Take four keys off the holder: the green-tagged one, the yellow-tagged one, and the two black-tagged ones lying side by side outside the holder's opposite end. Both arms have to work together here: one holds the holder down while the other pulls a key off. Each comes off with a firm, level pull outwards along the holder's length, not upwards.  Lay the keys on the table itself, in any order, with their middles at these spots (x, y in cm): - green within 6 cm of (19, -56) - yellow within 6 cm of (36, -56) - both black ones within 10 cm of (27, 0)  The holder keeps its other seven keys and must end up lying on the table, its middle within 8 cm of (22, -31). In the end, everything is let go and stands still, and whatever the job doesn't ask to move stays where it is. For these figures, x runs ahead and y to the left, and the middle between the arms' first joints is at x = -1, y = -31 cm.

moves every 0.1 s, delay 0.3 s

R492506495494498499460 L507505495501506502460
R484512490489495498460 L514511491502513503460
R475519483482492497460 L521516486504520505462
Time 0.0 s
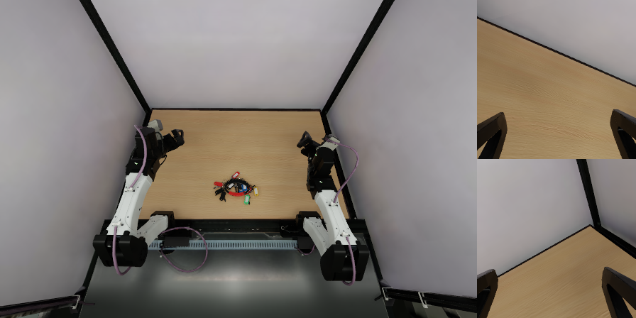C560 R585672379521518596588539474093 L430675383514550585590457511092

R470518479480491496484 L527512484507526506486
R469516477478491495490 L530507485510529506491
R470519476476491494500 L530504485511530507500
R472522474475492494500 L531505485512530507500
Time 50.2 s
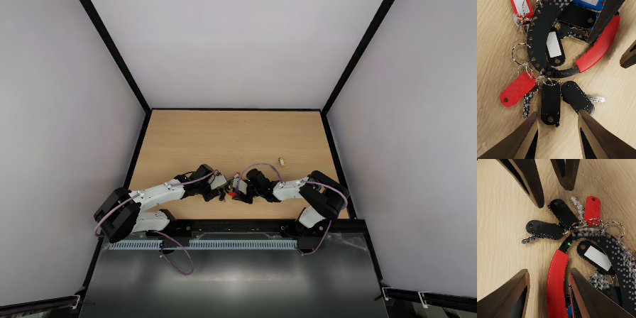C560 R495732337426566510512498599036 L474733341541589521549498413035

R504510502499503499500 L499506503
R504510502 L499504503
R504510502 L498504502
R505508502499503499500 L497504501
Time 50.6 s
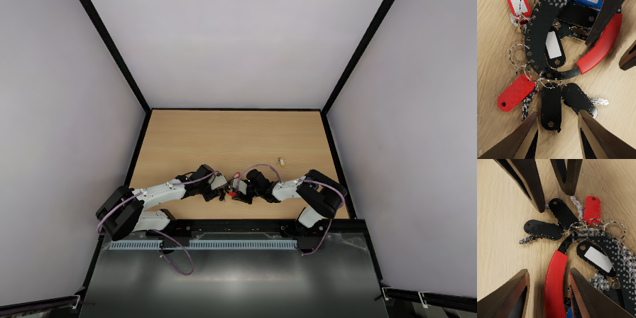C560 R494733338425566510512498599036 L475735341542588521548498412035

R504506502 L497504501
R504504502499503499464 L497504501
R505504502499503499464 L497504501
R505505501499503499481 L497504501
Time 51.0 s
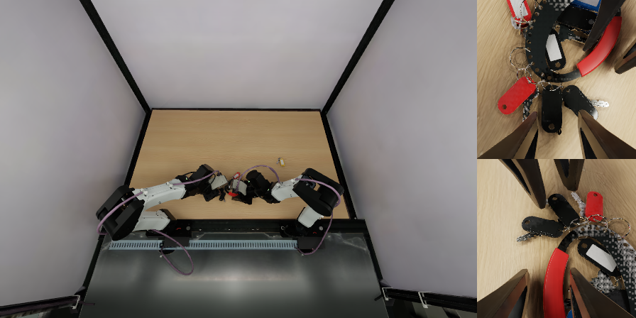C560 R494735338425566510512498599036 L475735341542588521548498412035

R507507500498503497500 L497504501
R507507500498503497500 L497504501
R506506501498503497500 L498503500
R506507500498503497500
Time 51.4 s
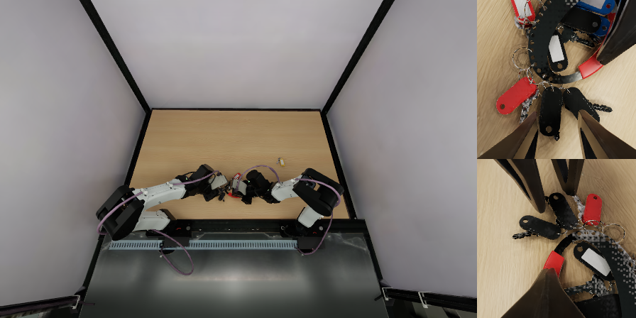C560 R494734338425565511511497599000 L475735341542588521548498412035

R506506501498503497500
R506506501498503497500
R506507500498503497500
R506507500498503497500
R506507501498503497500
R506506501498503497500
R506506501498503497500
R506507500498503497500
R506506500498503497500
R506507500498503497500
R506507501498503497500
R506507501498503497500
R506506501498503497500
R506506501498503497500
R506506501498503497500
R506506501498503497500
R506506500498503497500
R506507500498503497500
R506506500498503498500
R506506500498503498500
R506506500498503498500
R506506500498502497500
R506506500499502497500
R506506500499502497500
R506506500499502498534
R506506500499502498534
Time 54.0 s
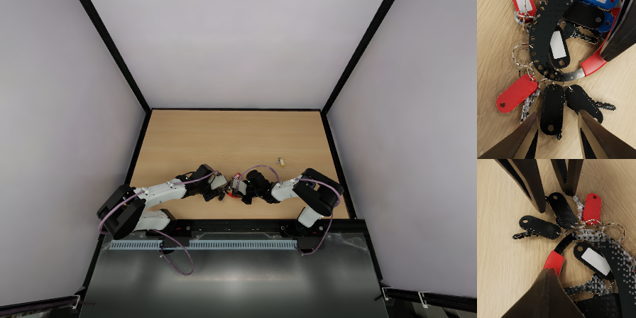C560 R494734338425565511512498599000 L474736341541589521548498412035

R506506500499502498526
R503504501
R502502502
R502502502
R502502502
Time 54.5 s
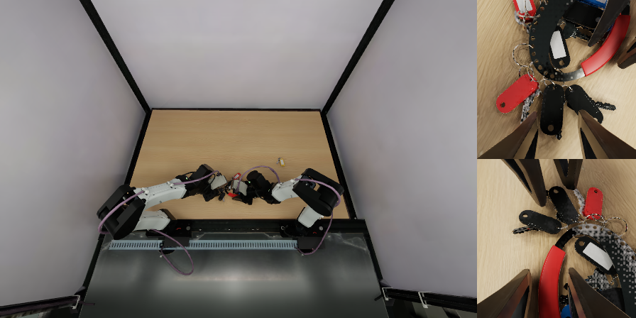C560 R495735338425566511512498599033 L474736341541589521548498412035

R502502502
R502502502
R502502502
R502502501
R502502501
R501502500
R501502500
R501502500
R502502500
R502502500
R501502499
R501502499
R501502499
R502502500
R502502500
R502502500
R501502499
R501502499
R501502499
R502502499
R502501499
R502501499
R501502499
R502502499
R500502499499503499500
R498503499499507499500
R496504500499510499500
R495505500499511499500
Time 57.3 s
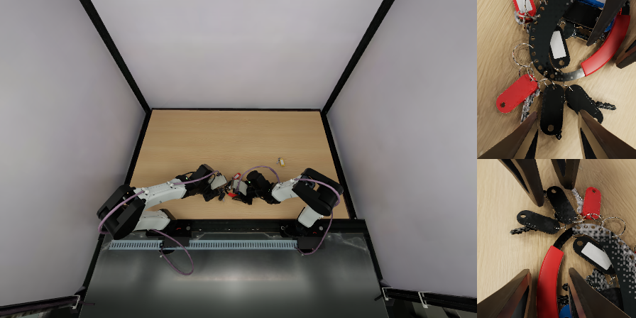C560 R495735338425566512514498599033 L474736341541589521548498412035

R497505500499509499500
R499504499499506499500
R501504498498503499500
R501504497
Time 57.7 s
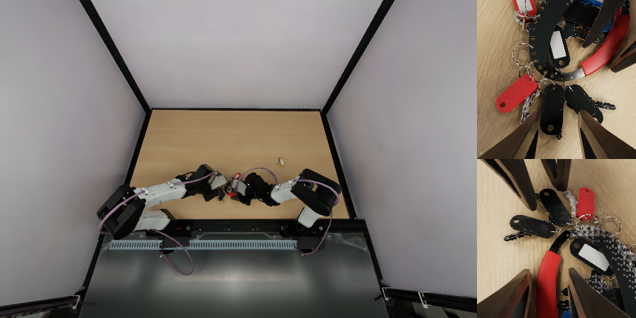C560 R493736339427565519523497597033 L474736341541589521548498412035

R501504497
R501504497
R502503497
R502503496
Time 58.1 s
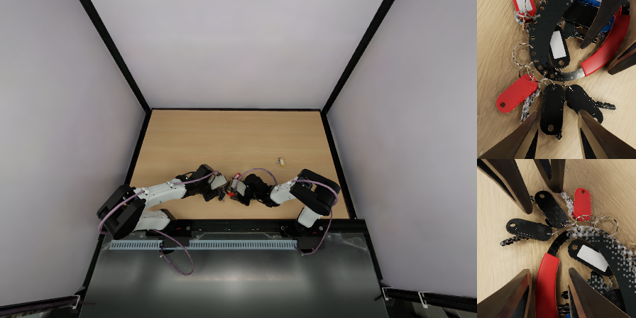C560 R493736339427565520525498597033 L474736341541589521548498412035

R502504496
R502504496
R502504496
R502504496
R502503496
R502503497
R502503497
R502503497
R502503497
R502503497
R502503497
R502503497
R502503497
R502503497
R502503497
R502503497
R502503498
R502503497499500498487
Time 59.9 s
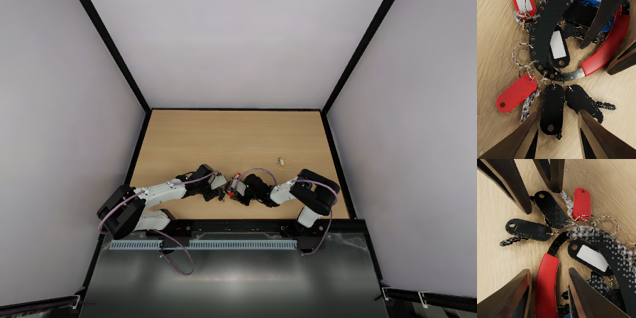C560 R493736339427565521525498597033 L474736341541589521548498412035

R501503496499500498487
R501503496499500498491
R501502497
hold
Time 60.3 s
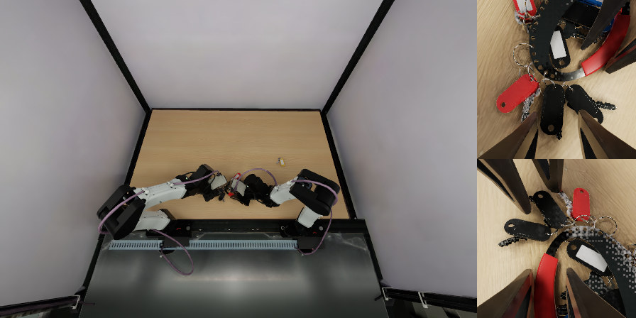C560 R493736339427566520525498597021 L474736341541589521548498412035

hold
R501501499500499500479
R501501499500499500479
R501501499499499500482
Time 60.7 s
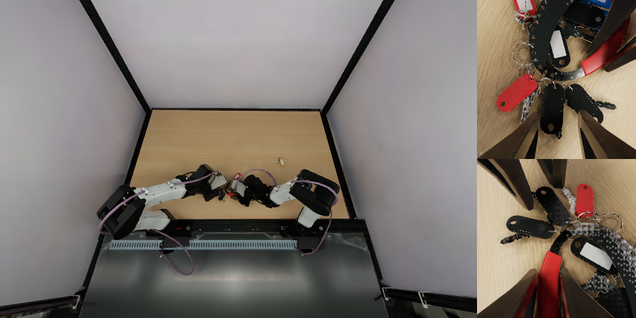C560 R493736338428566521526498597021 L474736341541589521548498412035

R501501499499499500482
R500500499500499500482
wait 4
L498501502500505500500
L497501503499510500500
L496503503499511500500
L498503502499511499500
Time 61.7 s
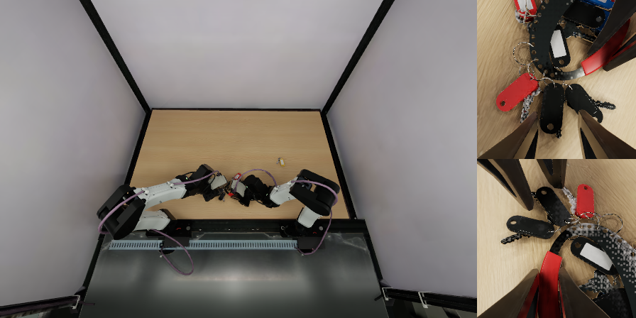C560 R493736338428566521526498597018 L474736341542589521547498412035

L502502501500509499500
L503503500500506498500
L504503501501504498500
L504503503501502498500
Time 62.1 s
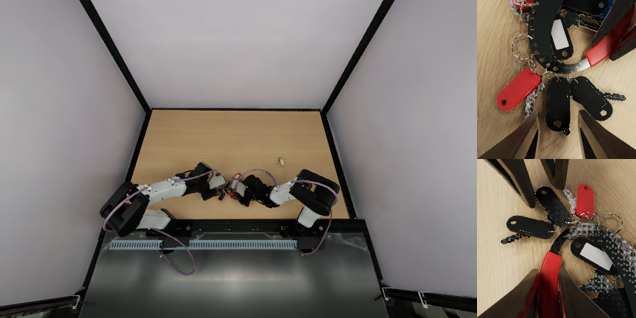C560 R493736338428566521526498597018 L472739342542589515540497408035

L502504502
L501505501
L501503500
hold
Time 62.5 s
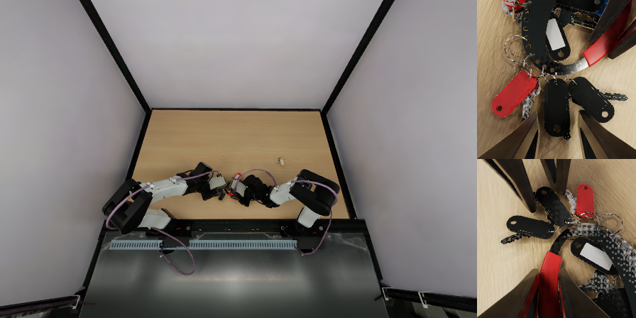C560 R493736338428566521526498597018 L473740342543589514537497407035

hold
hold
hold
hold
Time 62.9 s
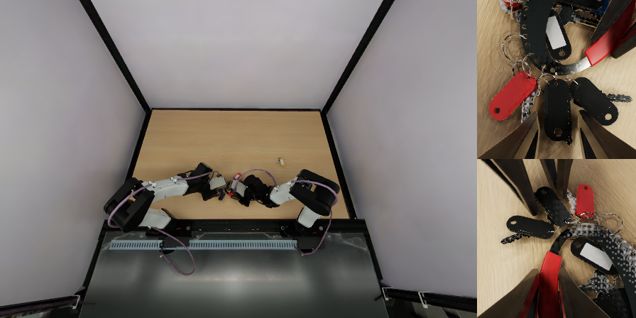C560 R493736338428566521526498597018 L473741342544589515537497407035

L500501500500501500465
L499501500500501500465
L499500500500500500479
L499500500500500500479
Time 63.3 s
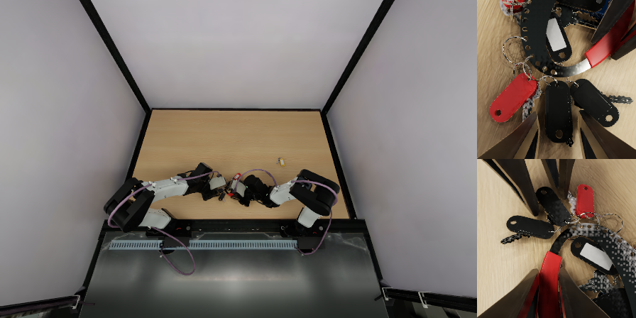C560 R493736338428566520525498597018 L473741342544589514537497407021

L499500500500500500479
L493498501
L487495502
L481493503
L476492504
